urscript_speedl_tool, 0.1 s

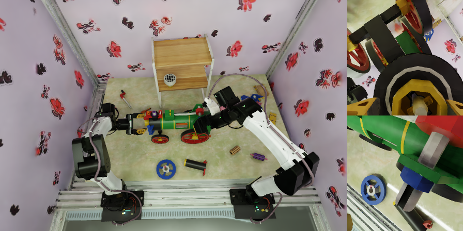R 122 730 394, -52 84 15, 78 40 48, 93. L -164 814 458, 90 37 24, 1 -57 82, 52. Camera 961, -2 85 53, 100 2 0

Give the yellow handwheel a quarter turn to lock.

speedl(in_tool([0.000, 0.000, 0.000, 0.00, 0.00, 0.00]), a=5) # right
rq_move(0) # right
speedl(in_tool([0.006, 0.014, -0.019, -0.04, 0.05, 0.11]), a=5) # left
rq_move(114) # left
